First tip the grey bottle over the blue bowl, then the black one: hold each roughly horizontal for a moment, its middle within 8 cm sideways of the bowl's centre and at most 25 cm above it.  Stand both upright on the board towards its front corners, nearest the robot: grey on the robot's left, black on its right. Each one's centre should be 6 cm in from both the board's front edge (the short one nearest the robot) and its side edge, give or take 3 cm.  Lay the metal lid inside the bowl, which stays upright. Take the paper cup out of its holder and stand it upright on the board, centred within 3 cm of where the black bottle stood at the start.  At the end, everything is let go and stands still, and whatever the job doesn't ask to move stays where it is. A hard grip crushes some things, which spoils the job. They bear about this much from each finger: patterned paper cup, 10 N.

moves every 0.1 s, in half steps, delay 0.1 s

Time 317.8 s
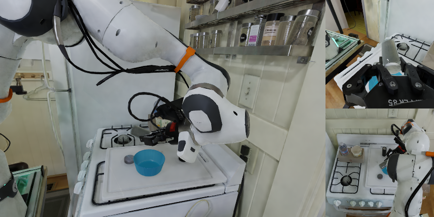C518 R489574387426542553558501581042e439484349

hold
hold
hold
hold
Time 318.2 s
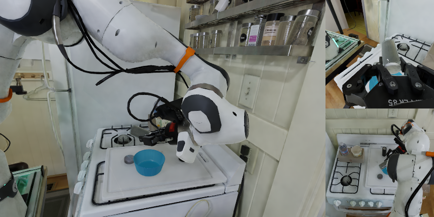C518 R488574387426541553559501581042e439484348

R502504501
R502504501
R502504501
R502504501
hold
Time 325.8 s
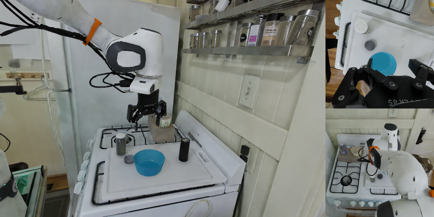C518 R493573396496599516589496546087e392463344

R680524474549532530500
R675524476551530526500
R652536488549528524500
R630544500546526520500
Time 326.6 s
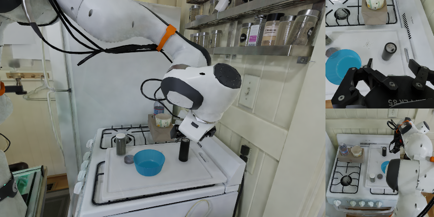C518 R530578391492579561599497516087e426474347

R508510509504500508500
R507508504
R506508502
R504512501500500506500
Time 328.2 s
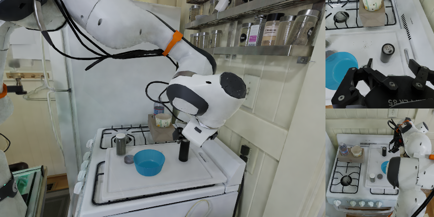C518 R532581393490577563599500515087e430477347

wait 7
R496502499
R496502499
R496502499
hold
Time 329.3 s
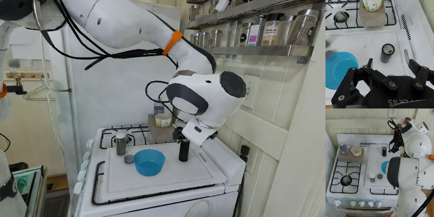C518 R532581393490577563599500515087e430477347

hold
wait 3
R498516512
R497530524
R496548541
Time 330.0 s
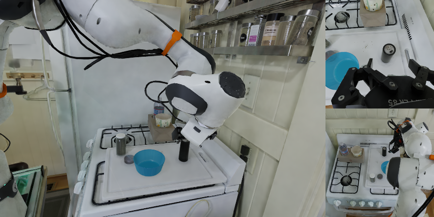C518 R531582394490577563599501515087e430477347

R501560552
R506566556
R510566555
R514556544
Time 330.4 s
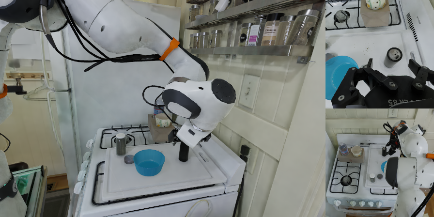C518 R528588400488577562599502516087e431478349

R515546534504502495500
R518530522504502495500
R519520514504502495500
R520514510504502495460
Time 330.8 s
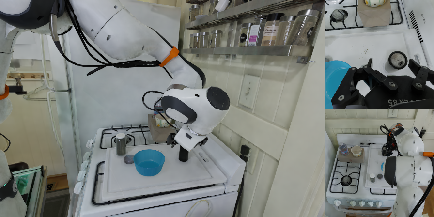C518 R527593404488578562599503516087e433479351

R520512510504502495460
R520512510504502495460
R520512510504502495460
R516512509504500495460
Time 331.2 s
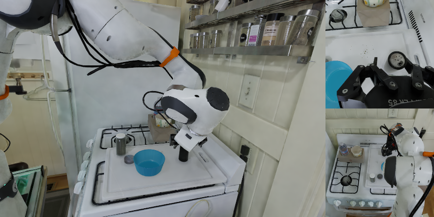C518 R528593404489577562599502515061e433480351

R513510506503498497460
R509506505503498499460
R508502502501498498461
R506502502500500500461
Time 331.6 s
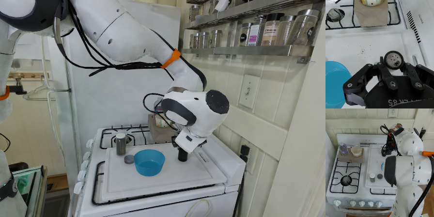C518 R529594405490577563599500515039e434480351

R504502501500500500462
hold
hold
hold
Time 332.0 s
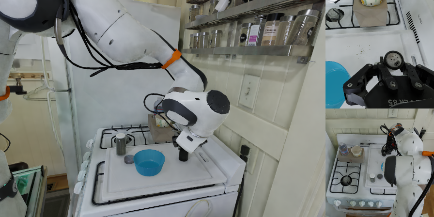C518 R530594405490577564599500515039e434481351

hold
R498478499
R498452499
R483414486490500499490
R464380474482502499490
R423386451461504498490
R388406430447508496490
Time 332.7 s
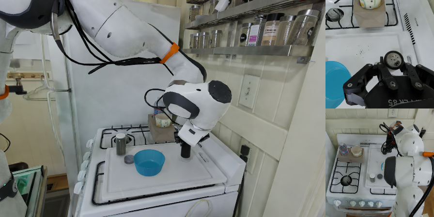C518 R531588404492580560599498516039e430478351

R362438418437510495490
R356462412433514492490
R365478416433514492490
R378484421432514490490
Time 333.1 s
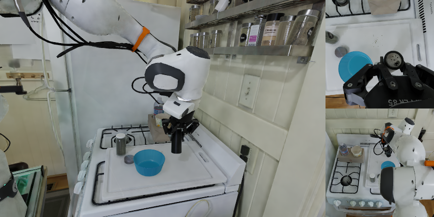C518 R517580394494595532599501514038e414469350

R398486429432514490490
R414488438432514490490
R430488449434514490490
R441488455431514491490
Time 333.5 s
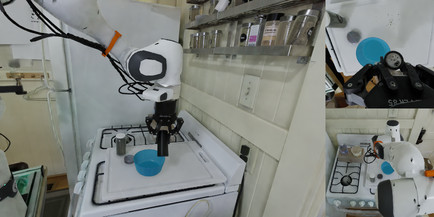C518 R505580386499600497600501510038e404465349

R452488458431512493490
R464488462429512493490
R475488465428512495490
R487490469428514495490
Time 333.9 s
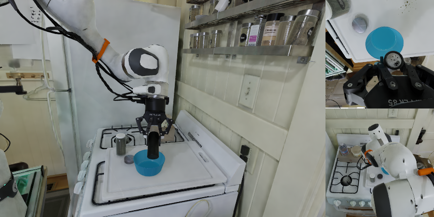C518 R497580382501593463600502506038e404466352

R494490473430514495490
R498490474433512494490
R503488478444510493490
R504484480454508494490
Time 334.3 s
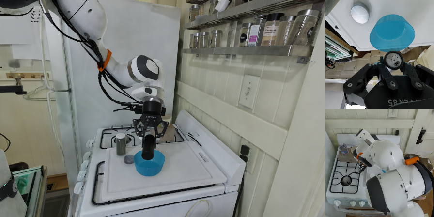C518 R493582379499576435600503501038e411469360

R507478483470506495490
R509474486481506494490
R509470486488504492490
R507468485492504493490
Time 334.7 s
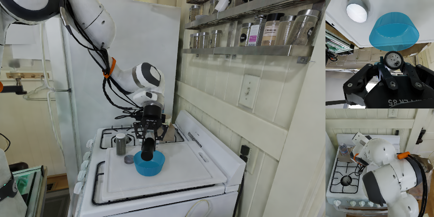C518 R493583379497567426600503499038e417473365

R505468485492502493490
R503470484492502493490
R502474488494502494490
R498482493
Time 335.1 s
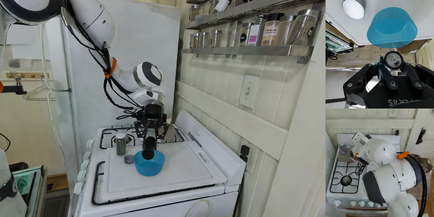C518 R494581377498565424600501498038e417474365

R497488497
R497492497
R497496497
R497498497
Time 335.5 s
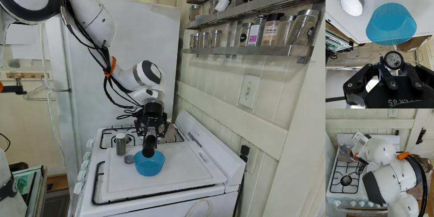C518 R495579377498564423600500498038e416473365

R497502497
R497502497
R497504497
R497502497
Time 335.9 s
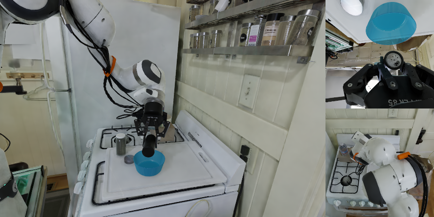C518 R495579377498564423600500498038e416473365

hold
hold
hold
hold
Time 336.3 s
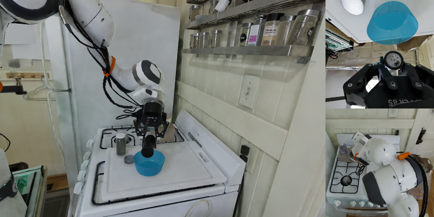C518 R494579376498564423600500498038e416473365

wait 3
R497502501519500500490
R494502500535500500490
R487500496556504501490
R480494490568504502490
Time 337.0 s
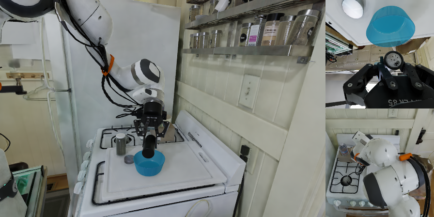C518 R494580378500570429600499498038e413471362

R478488485577504501490
R473488485578504499490
R469490486578504497490
R466494489578504497490
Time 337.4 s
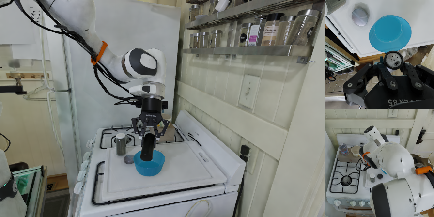C518 R493579377498591458600500495038e401465351

R462496488578502497490
R460498488577502494490
R455498482578504493490
R451500481578504493490
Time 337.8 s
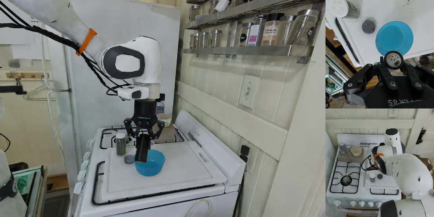C518 R488579375499600496600501493038e387462340

R446500477578504491490
R443500476576504490490
R438512479577504488490
R436522482577504488490
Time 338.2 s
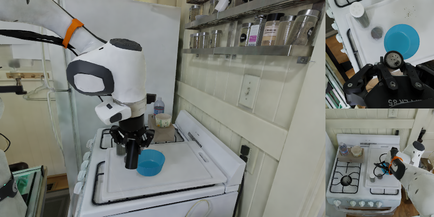C518 R481581370501594534600502491038e376463330

R450544491562504490490
R466560496547504491490
R489558503527504494490
R503552503511504497490
